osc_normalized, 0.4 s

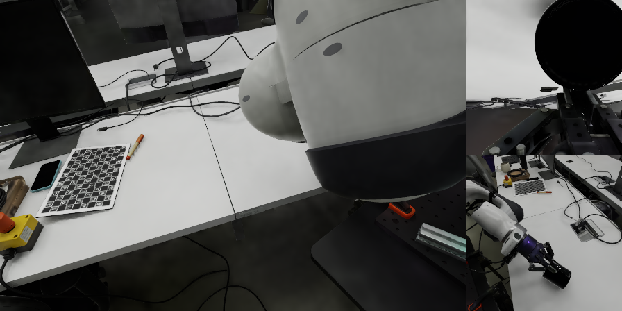R 429 -202 124, 35 -74 -57, 92 39 6, 16. Camera 33 470 523, 68 -35 -65, -55 -82 -13

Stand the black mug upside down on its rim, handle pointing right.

[-0.054, -0.285, 0.025, 0.271, 0.069, -0.062, 1.00]
